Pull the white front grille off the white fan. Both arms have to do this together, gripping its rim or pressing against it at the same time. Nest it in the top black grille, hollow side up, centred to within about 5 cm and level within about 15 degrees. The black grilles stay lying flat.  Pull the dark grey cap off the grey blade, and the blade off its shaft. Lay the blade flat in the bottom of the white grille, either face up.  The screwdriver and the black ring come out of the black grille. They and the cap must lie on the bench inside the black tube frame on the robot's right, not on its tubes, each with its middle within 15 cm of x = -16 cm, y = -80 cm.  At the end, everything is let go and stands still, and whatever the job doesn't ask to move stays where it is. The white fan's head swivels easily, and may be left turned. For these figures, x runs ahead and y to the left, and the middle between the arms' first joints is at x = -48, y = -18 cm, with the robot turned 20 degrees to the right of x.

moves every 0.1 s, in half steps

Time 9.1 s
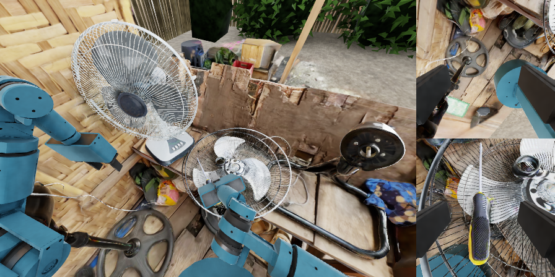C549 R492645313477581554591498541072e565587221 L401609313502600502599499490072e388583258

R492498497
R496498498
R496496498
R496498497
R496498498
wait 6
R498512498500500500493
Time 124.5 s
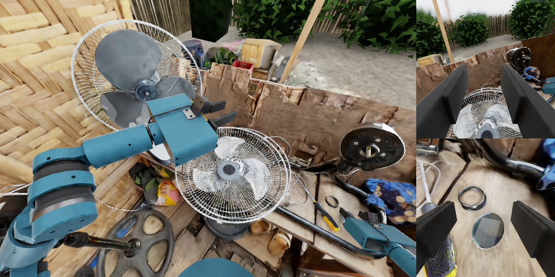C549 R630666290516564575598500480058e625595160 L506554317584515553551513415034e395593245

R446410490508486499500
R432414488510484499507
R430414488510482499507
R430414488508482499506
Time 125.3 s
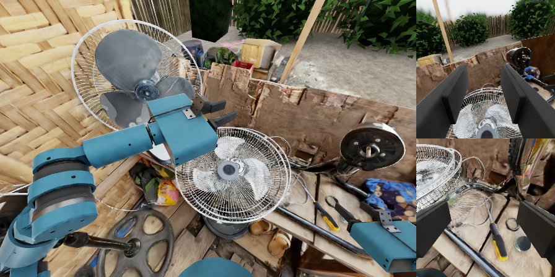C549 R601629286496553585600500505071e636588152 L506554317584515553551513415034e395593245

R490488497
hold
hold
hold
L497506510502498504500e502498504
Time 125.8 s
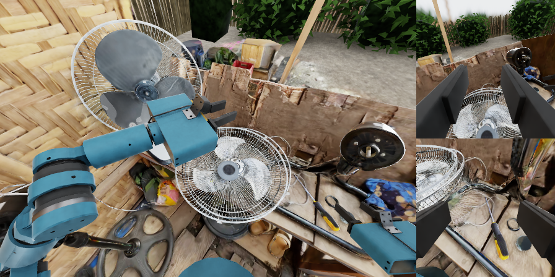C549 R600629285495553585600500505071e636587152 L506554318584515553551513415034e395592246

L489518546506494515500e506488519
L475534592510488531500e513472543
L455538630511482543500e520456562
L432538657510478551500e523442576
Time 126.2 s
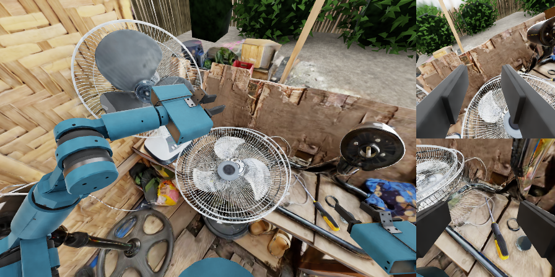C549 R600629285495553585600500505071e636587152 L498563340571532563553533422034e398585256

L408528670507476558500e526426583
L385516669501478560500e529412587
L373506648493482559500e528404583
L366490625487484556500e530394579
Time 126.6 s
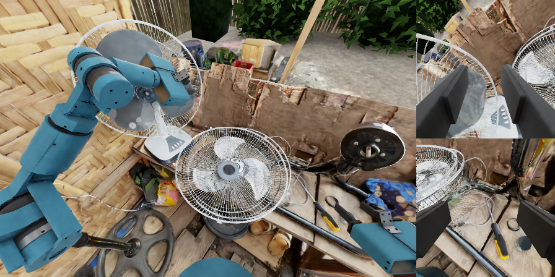C549 R600629285495553585600500505071e636587152 L472568373539560570543555429034e404567273

L372478592480490549500e530390569
L386472556475496541500e527392559
L409468527474500531500e524396547
L430468506473504525500e520406536
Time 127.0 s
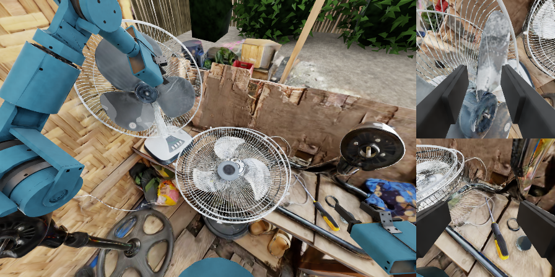C549 R600629285495553585600500505071e636587152 L449564384516581557528551419034e409546284

L451470492476508519500e519418526
L468474488481508510500e514440516
L485482492489504505500e507464509
L496492497e502488504
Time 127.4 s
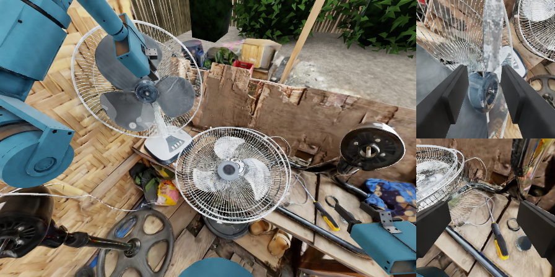C549 R600629285495553585600500505071e636587152 L442559382512588546522543413034e411534288

hold
hold
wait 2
L501510506
L503522512
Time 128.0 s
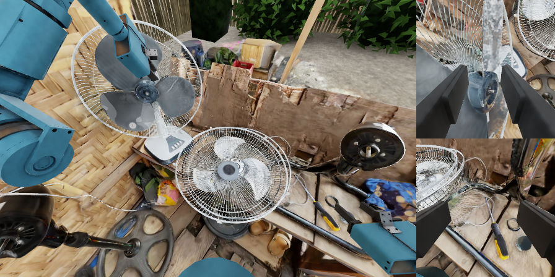C549 R600629285495553585600500505071e636587152 L442561382512588546521543412034e411534288

L503526512
L503526510
L503526512e484502504
L503524512e480500504
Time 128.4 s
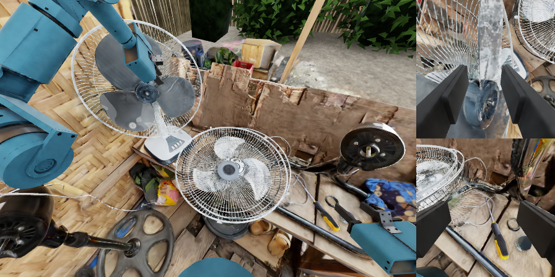C549 R600629285495553585600500505071e636587152 L445566385512588546521543412034e411534288

L497522512
L501524512
L503524512
L503524512
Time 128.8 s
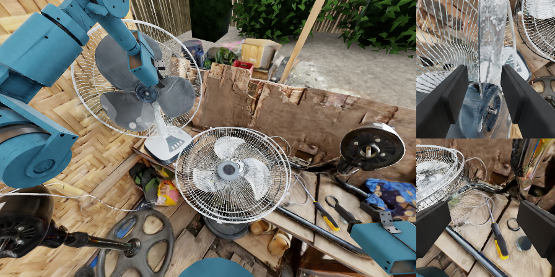C549 R600629285495553585600500505071e636587152 L444571387512588546521543412034e410534288

L501514506500500500494
L500502500500500500494e490500501
L500500500500500500489
L498500500500500500489
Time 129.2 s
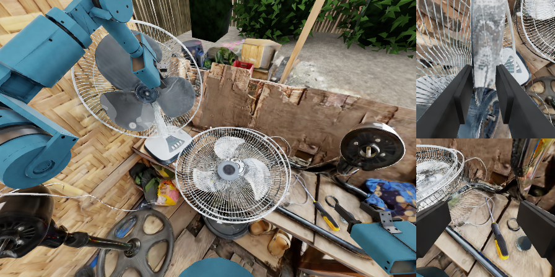C549 R600629285495553585600500505071e636587152 L445572387512588545520543412021e409534289

L498500500500500500489
L500500500500500500490
L500500500500500500492
L500500500500500500495
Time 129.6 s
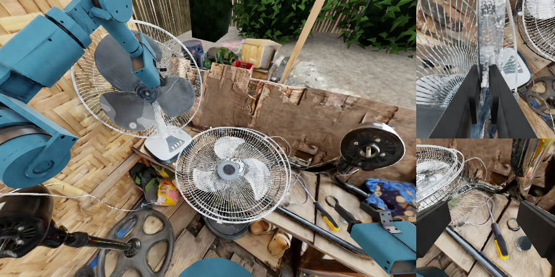C549 R600629285495553585600500505071e636587152 L445572388512588546520543412008e409534289

L500500500500498500495
L500500500500498500495
L500500500500500500495
L503500488500500498504
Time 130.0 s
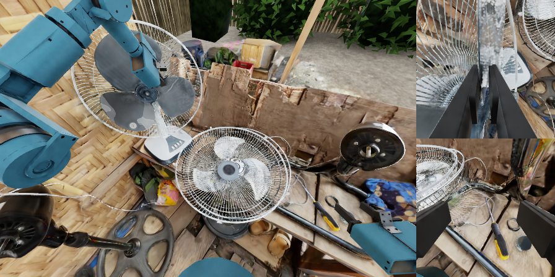C549 R600629285495553585600500505071e636587152 L445572388512588546520544412008e409534288

L505498477
L506500481
L508498481
L507498477
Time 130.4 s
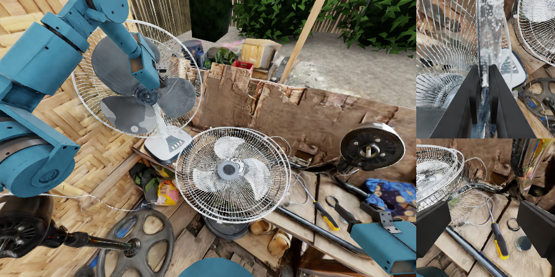C549 R600629285495553585600500505071e636587152 L446571383513588546522543412008e409539287

L506498483
L506500481e486512500
L507498475e484514498
L504498481
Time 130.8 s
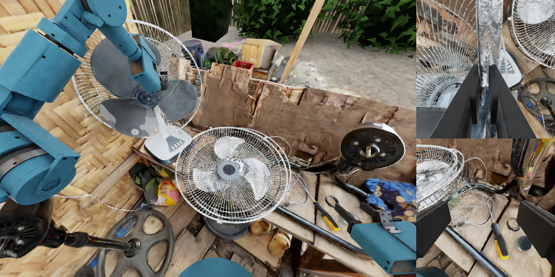C549 R600629285495553585600500505071e636587152 L448571378513588546522542412008e407542286

L506498483
L507498477
L506498481
L504494483
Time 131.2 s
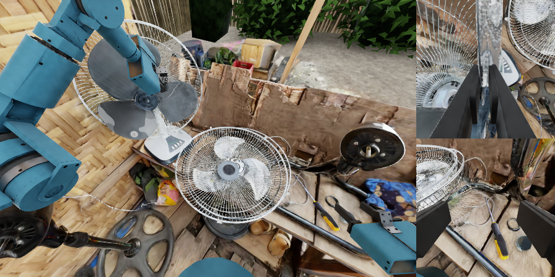C549 R600629285495553585600500505071e636587152 L449571374513588546522543412008e407545285

L506490479e490502501
L507486477e488502501
L505486477
L506488481
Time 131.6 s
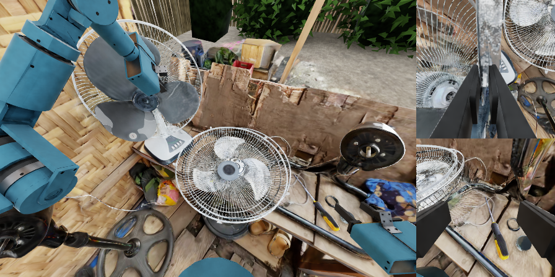C549 R600629285495553585600500505071e636587152 L451568369513588546522543412008e406546285

L513470458
L520450431
L527444424
L525444426e512490503
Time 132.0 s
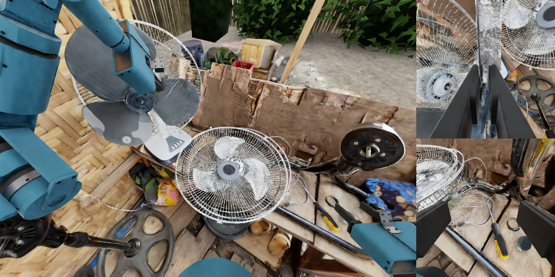C549 R600629285495553585600500505071e636587152 L454558355513588546522542412008e409547284

L517468458e501490506
L505490491
hold
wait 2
L504506503498498498500e502502498
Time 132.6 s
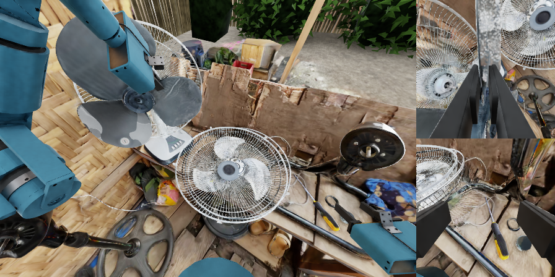C549 R600629285495553585600500505071e636587152 L456556352513588545522542412008e410546284

L521524508494494487500e507514493
L544548511486488469500e512530482
L562572513479482456500e519542476
L576586513471474447500e526550467
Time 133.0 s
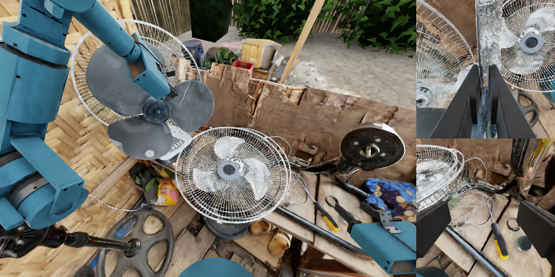C549 R600629285495553585600500505071e636587152 L466567355531587538541524412008e412552281

L584598512464468438500e531556458
L586608510460460432500e532562450
L581616506453454431500e536562443
L575622503447450432500e537558441
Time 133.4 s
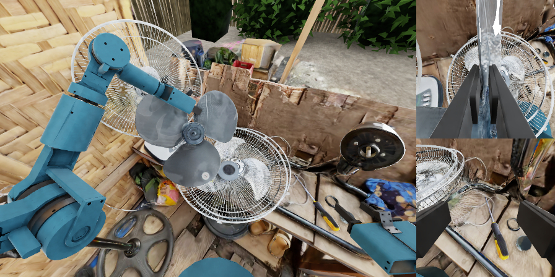C549 R600629285495553585600500505071e636587152 L484590358563573528565470430008e419565270

L566624498446446436500e537554437
L553624492444444440500e537550435
L541622485447446446500e535544437
L528612483452452455500e530536444
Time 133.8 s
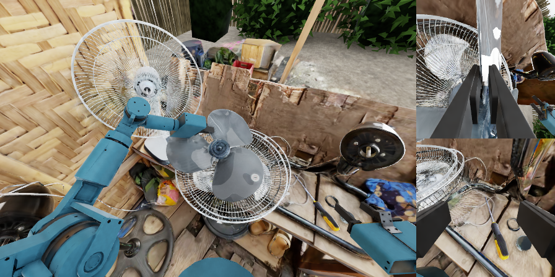C549 R600629285495553585600500505071e636587152 L494616357578553533561424479008e426575258

L520598480458460465500e525526455
L512578480467468476500e518518464
L507544487482482486500e511512476
L503516494493494495500e505504491
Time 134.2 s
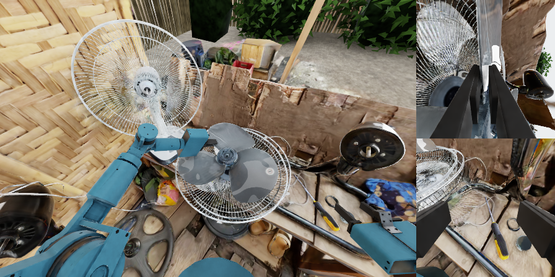C549 R600629285495553585600500505071e636587152 L496630354579548538550413506008e430578251

hold
hold
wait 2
L500512498
L500524496
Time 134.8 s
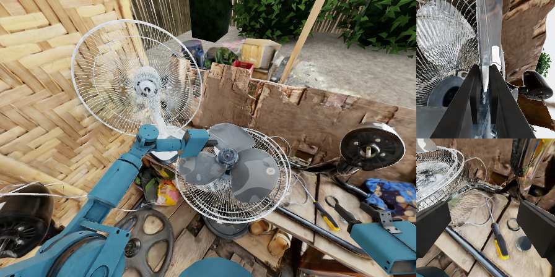C549 R600629285495553585600500505071e636587152 L497631354579547538549413506008e429579251

L500528496
L500528498e464514506
L500522498e458518505
L495528495
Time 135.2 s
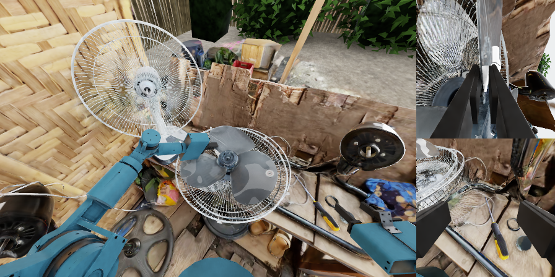C549 R600629285495553585600500505071e636587152 L497636353579547539549413506008e424580252

L500530496
L500528498
L500526498e473502513
L500522498e471504512
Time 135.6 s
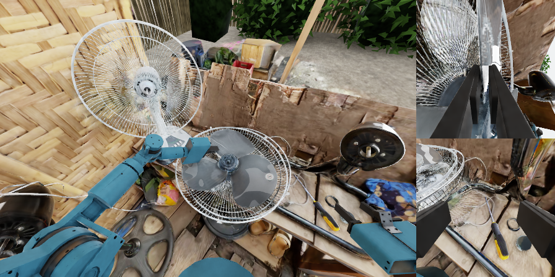C549 R600629285495553585600500505071e636587152 L498641353580547538548413506008e421580254

L496514498500500500527
L498502500500500500527
L500500500500500500517
hold
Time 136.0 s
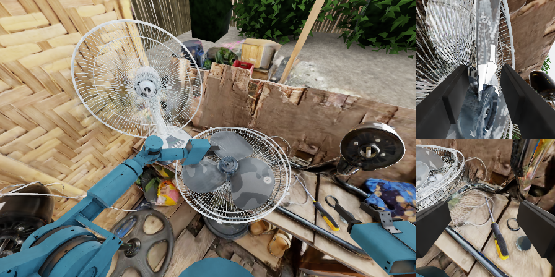C549 R600629285495553585600500505071e636587152 L497643352580547538548413507034e419581254

hold
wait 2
L489494495
L481488490
L478490488
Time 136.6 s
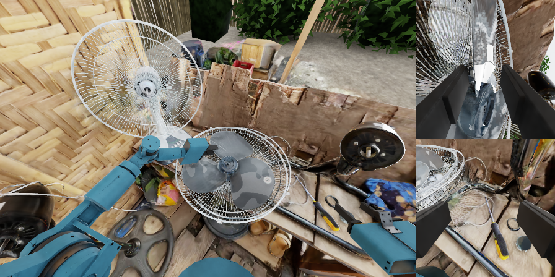C549 R600629285495553585600500505071e636587152 L495640352580546539548412506034e418583252

L478488488e468524482
L483492492e464520488
L478466488
L476428487
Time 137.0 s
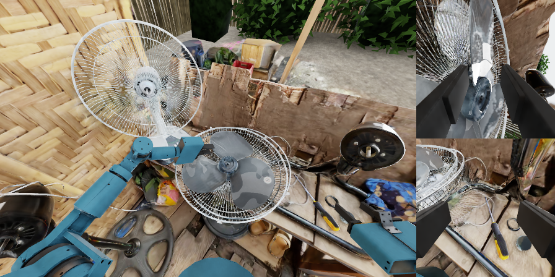C549 R600629285495553585600500505071e636587152 L490633350580546539548412507034e413588248

L476412489
L476410489e463514490
L477406491e454510502
L474410487
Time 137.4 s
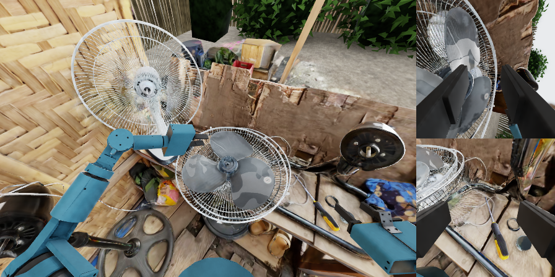C549 R600629285495553585600500505071e636587152 L485614347579546539548412507034e407591245

L487448493
L496486500
hold
hold
